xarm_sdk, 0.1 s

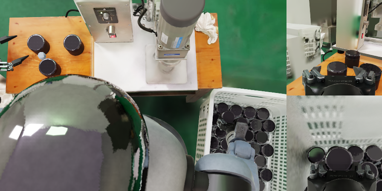R 248 -426 137, 54 1 -84, 3 -100 0, 62. L 288 421 550, 67 -68 -27, -71 -70 0, 83. Camera 63 -55 1461, 15 3 -99, 20 -98 0
right.set_servo_cartesian([247.7, -426.2, 136.9, 179.8, -32.4, 1.9])
right.set_gripper_position(510)
left.set_servo_cartesian([287.7, 421.3, 550.4, -179.9, -74.0, -45.5])
left.set_gripper_position(681)

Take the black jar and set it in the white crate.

right.set_servo_cartesian([246.9, -426.3, 135.0, 179.7, -32.2, 2.0])
right.set_gripper_position(374)
left.set_servo_cartesian([286.7, 423.9, 548.3, -180.7, -73.8, -44.5])
left.set_gripper_position(692)
